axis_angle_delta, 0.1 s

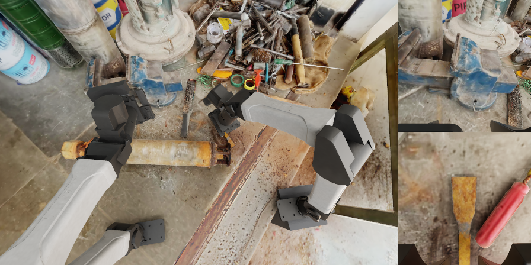R 321 -76 16, 18 7 -98, 36 -93 0, 38. L 404 238 168, 90 0 -43, 5 -99 10, 74. Camera 98 70 663, 35 -5 -94, -14 -99 0

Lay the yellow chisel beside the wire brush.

right position: 0.4 0.2 -0.2; rotation: -0.70 -0.72 0.01 0.4; gripper: 3.8
left position: 0.0 0.0 0.0; gripper: 7.4
